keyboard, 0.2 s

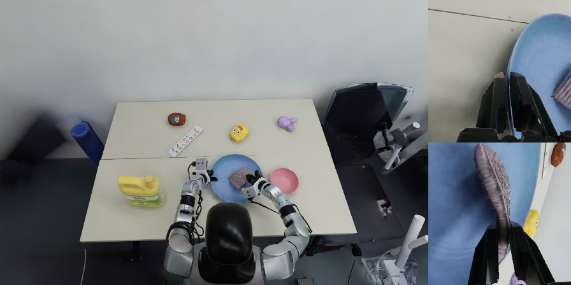R 167 1042 492, -45 60 66, -32 -80 51, 10. L -4 1067 532, 38 64 67, 91 -37 -16, 4. Camera 1098, 1 84 55, 100 -1 0

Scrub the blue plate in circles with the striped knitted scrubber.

R> s12 x10 L> x4
